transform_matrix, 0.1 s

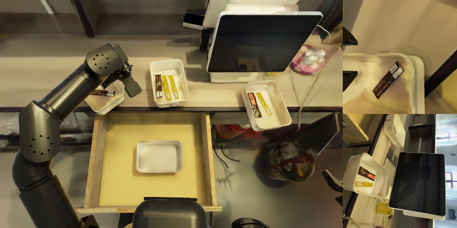R 252 -540 210, 84 46 -28, 48 -88 0, 105. L 627 234 121, 30 35 -89, -64 76 9, 39. Camera 151 2 867, 37 -3 -93, -1 -100 2
right matrix: 0.247 0.478 0.843 0.252 0.134 -0.878 0.459 -0.540 0.960 0.000 -0.281 0.210; gripper: 0.105
left matrix: -0.704 -0.644 0.299 0.627 -0.545 0.760 0.355 0.234 -0.456 0.087 -0.886 0.121; gripper: 0.039

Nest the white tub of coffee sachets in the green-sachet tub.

left matrix: -0.706 -0.643 0.296 0.627 -0.540 0.760 0.362 0.236 -0.458 0.095 -0.884 0.119; gripper: 0.040
